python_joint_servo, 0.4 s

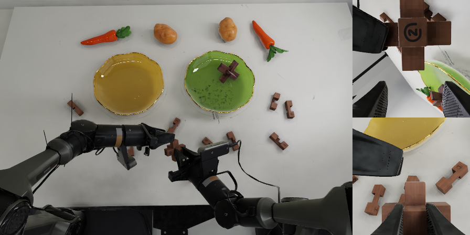R joints 85 83 -25 77 -45 -17, 177 -15 135, 72 49 -49, 34 -87 -36, 17. L joints -22 87 -34 89 -49 74, 223 27 144, 14 -86 -49, 48 49 -73, 43. Camera 0 0 850, 37 -1 -93, -2 -100 0
right.servo_j([1.475, 1.449, -0.441, 1.352, -0.778, -0.298])
right.gripper.move(0.017)
left.servo_j([-0.376, 1.511, -0.586, 1.559, -0.851, 1.284])
left.gripper.move(0.043)

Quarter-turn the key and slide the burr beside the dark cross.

right.servo_j([1.473, 1.446, -0.427, 1.348, -0.782, -0.288])
right.gripper.move(0.003)
left.servo_j([-0.313, 1.451, -0.568, 1.513, -0.728, 0.874])
